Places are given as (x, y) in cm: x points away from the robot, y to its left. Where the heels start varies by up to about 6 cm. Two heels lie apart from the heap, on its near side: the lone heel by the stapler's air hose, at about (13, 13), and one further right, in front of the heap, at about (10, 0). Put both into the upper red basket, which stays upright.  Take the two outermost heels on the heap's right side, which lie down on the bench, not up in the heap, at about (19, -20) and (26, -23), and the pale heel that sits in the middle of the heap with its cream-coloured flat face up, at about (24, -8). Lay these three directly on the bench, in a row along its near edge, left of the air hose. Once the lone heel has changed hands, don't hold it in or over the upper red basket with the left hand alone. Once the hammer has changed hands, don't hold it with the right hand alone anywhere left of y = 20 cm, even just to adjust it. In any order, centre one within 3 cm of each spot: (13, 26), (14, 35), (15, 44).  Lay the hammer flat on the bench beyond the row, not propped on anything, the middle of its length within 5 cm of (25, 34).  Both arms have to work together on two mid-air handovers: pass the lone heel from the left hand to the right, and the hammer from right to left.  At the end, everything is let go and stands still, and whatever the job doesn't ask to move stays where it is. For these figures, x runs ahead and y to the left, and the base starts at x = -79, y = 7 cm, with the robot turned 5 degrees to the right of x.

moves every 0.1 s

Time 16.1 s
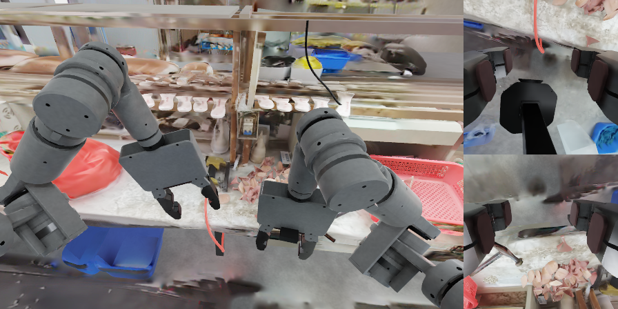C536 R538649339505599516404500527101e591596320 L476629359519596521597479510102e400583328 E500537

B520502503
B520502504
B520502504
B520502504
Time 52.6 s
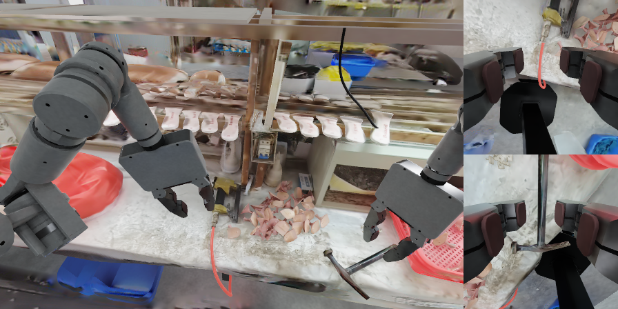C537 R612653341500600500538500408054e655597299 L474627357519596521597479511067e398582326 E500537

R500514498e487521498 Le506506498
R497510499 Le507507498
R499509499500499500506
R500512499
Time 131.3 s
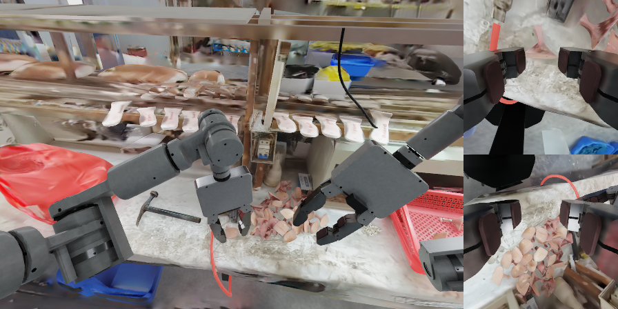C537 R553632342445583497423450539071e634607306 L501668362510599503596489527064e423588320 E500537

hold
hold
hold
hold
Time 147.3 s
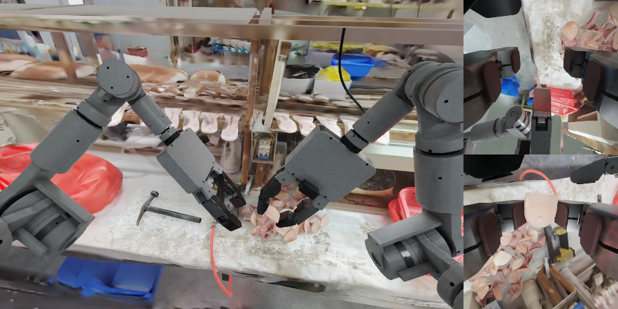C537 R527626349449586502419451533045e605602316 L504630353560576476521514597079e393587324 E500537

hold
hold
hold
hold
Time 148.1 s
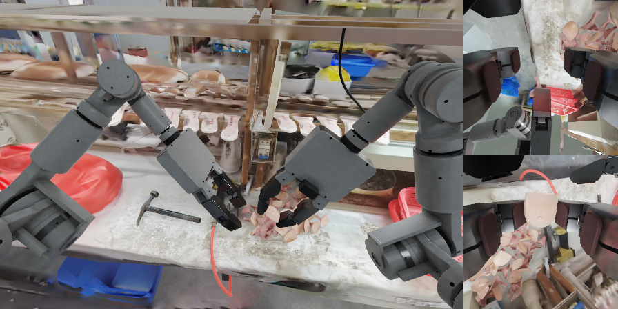C537 R527626349449586502419451533045e605602316 L504630353560576476521514597080e393587324 E500537

hold
hold
hold
hold
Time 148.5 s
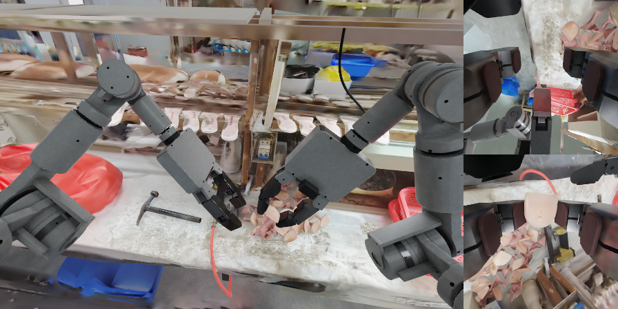C537 R527626349449586502419451533045e605602316 L504630353560576476521514597078e393587324 E500537

hold
hold
hold
hold
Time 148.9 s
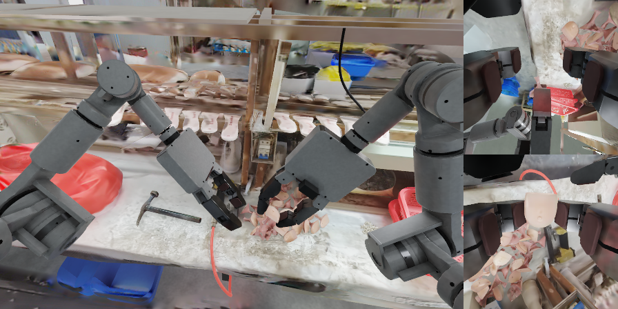C537 R527626349449586502419451533045e605602316 L504630353560576476521514597080e393587324 E500537

hold
hold
hold
hold
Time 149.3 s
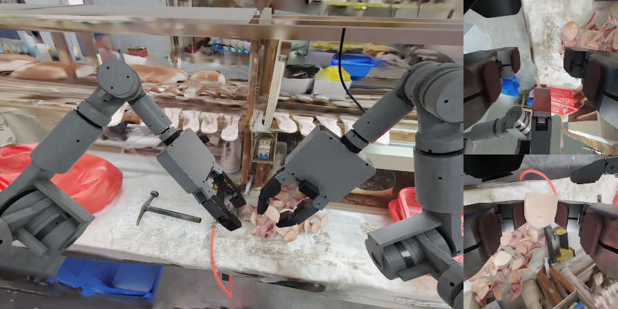C537 R527626349449586502419451533045e605602316 L504630353560576476521514597079e393587324 E500537

hold
hold
hold
hold
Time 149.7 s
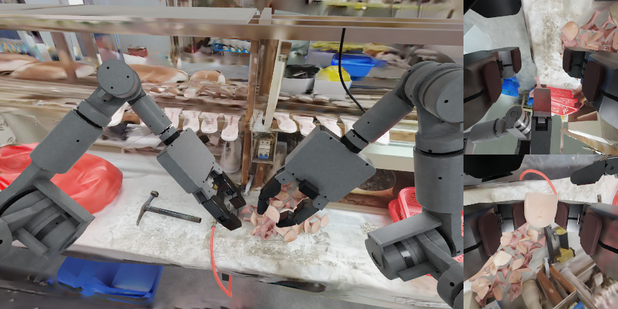C537 R527626349449586502419451533045e605602316 L504630353560576476521514597079e393587324 E500537

hold
hold
hold
hold
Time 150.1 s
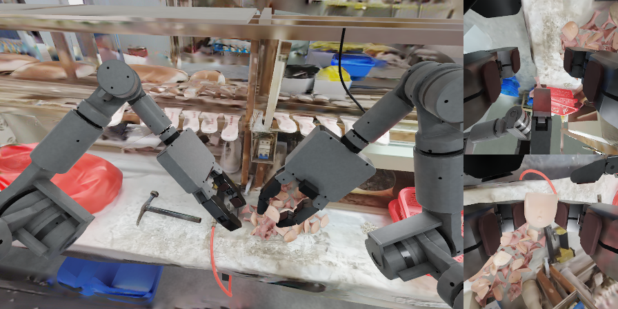C537 R527626349449586502419451533045e605602316 L504630353560576476521514597080e393587324 E500537

hold
hold
hold
hold
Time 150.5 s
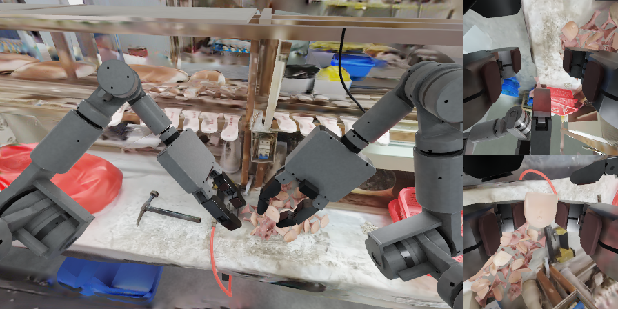C537 R527626349449586502419451533045e605602316 L504630353560576476521514597079e393587324 E500537

hold
hold
hold
hold
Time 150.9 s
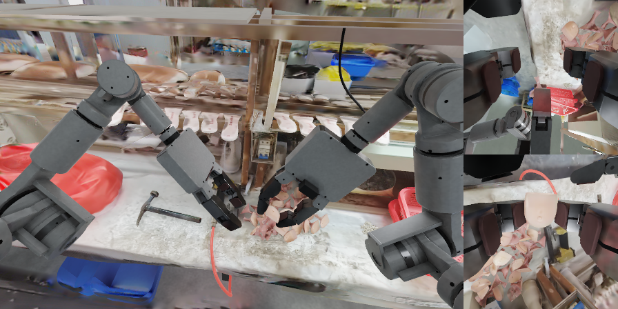C537 R527626349449586502419451533045e605602316 L504630353560576476521514597080e393587324 E500537

hold
hold
hold
hold
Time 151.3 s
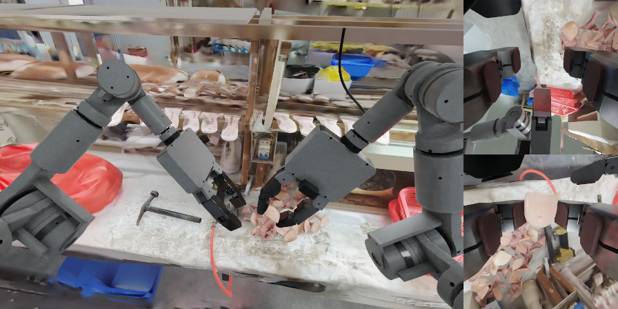C537 R527626349449586502419451533045e605602316 L504630353560576476521514597079e393587324 E500537

hold
hold
hold
hold
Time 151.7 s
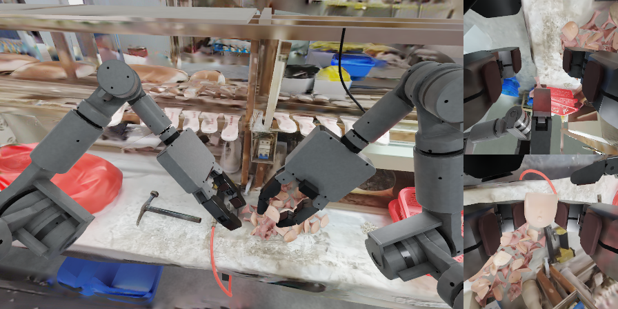C537 R527626349449586502419451533045e605602316 L504630353560576476521514597079e393587324 E500537

hold
hold
hold
hold
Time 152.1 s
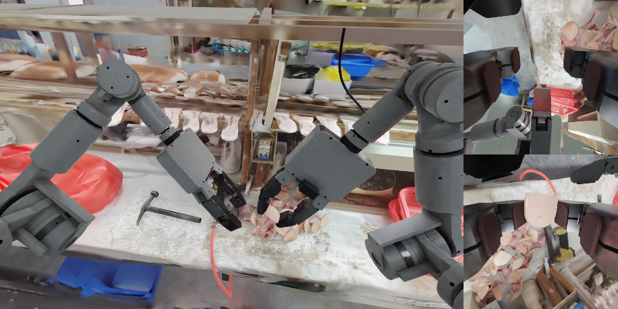C537 R527626349449586502419451533045e605602316 L504630353560576476521514597079e393587324 E500537

hold
hold
hold
hold
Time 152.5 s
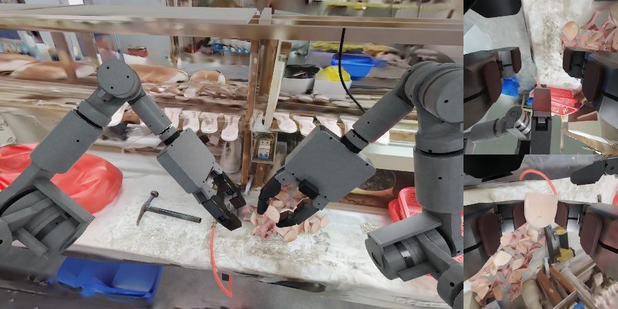C537 R527626349449586502419451533045e605602316 L504630353560576476521514597079e393587324 E500537

hold
hold
hold
hold
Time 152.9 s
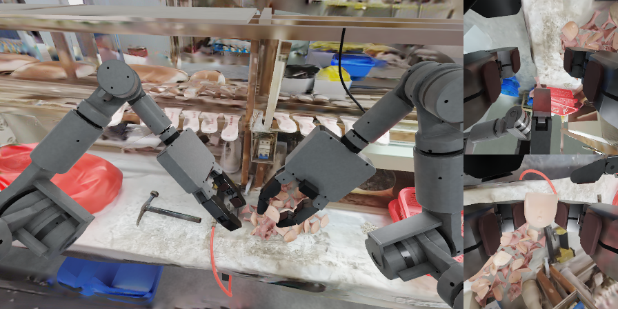C537 R527626349449586502419451533045e605602316 L504630353560576476521514597080e393587324 E500537

hold
hold
hold
hold
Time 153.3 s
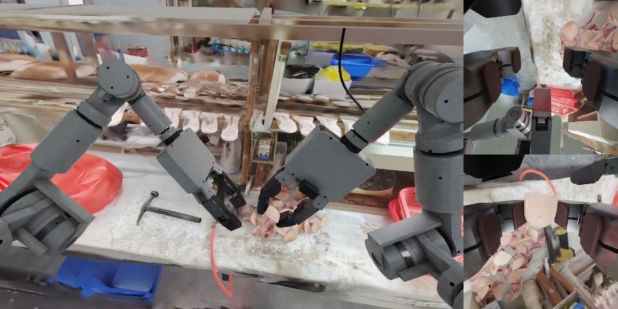C537 R527626349449586502419451533045e605602316 L504630353560576476521514597078e393587324 E500537

hold
hold
hold
hold
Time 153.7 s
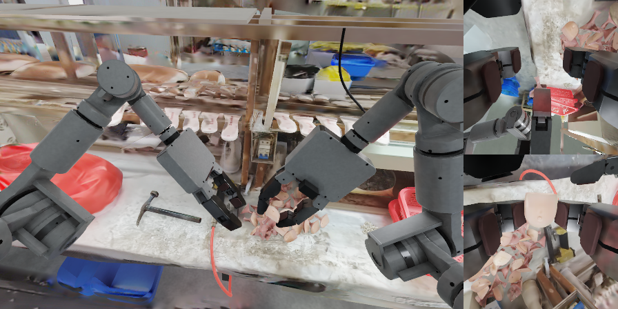C537 R527626349449586502419451533045e605602316 L504630353560576476521514597080e393587324 E500537

hold
hold
hold
hold
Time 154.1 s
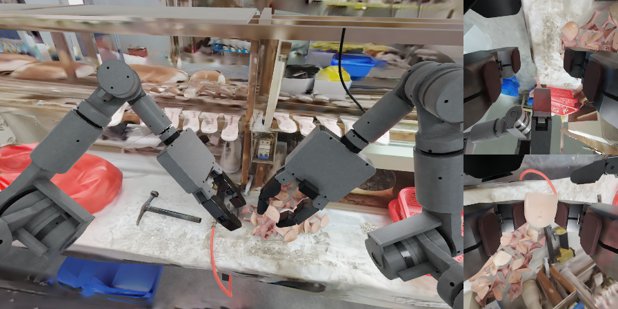C537 R527626349449586502419451533045e605602316 L504630353560576476521514597079e393587324 E500537

hold
hold
hold
hold
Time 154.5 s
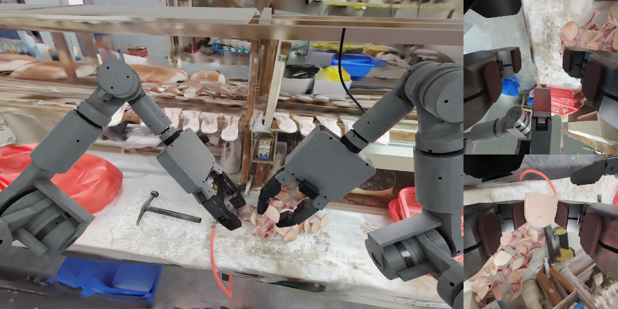C537 R527626349449586502419451533045e605602316 L504630353560576476521514597079e393587324 E500537

hold
hold
hold
hold
